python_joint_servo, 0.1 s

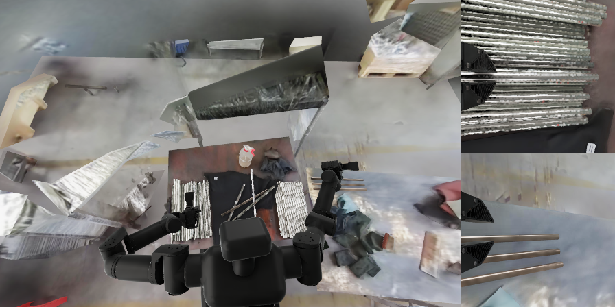R joints -28 -29 -19 -56 -68 15 -69, 437 -699 81, 3 -62 -79, -99 9 -11, 26. L joints -23 73 -68 -130 103 14 60, 295 247 42, 37 2 -93, 6 -100 0, 14. Camera 61 35 1336, 42 -2 -91, -6 -100 0
right.servo_j([-0.488, -0.510, -0.330, -0.975, -1.192, 0.266, -1.207])
right.gripper.move(0.026)
left.servo_j([-0.407, 1.268, -1.188, -2.266, 1.803, 0.237, 1.050])
left.gripper.move(0.014)

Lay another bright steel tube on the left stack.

right.gripper.move(0.027)
left.servo_j([-0.370, 1.254, -1.161, -2.250, 1.787, 0.241, 1.045])
left.gripper.move(0.000)
